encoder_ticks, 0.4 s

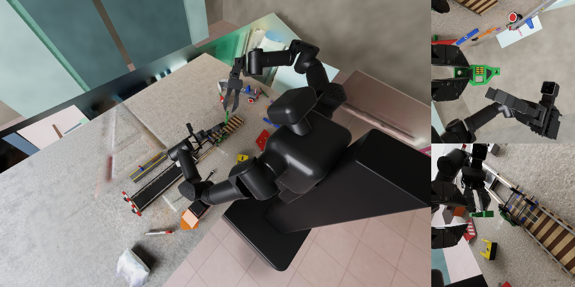R joints -98 -52 92 -105 142 -9 -72, 391 -59 265, -28 56 -78, -78 -61 -16, 31. L joints -34 31 -31 -80 65 68 -71, 381 2 187, -28 -95 14, -37 24 90, 18. Camera -38 468 996, 38 -36 -85, -70 -71 -1
930,1454,3095,859,3658,1945,1233,31,1656,2395,1691,1137,2793,2820,1245,18

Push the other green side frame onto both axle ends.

942,1461,3104,844,3667,1945,1265,26,1656,2395,1691,1137,2793,2819,1245,0
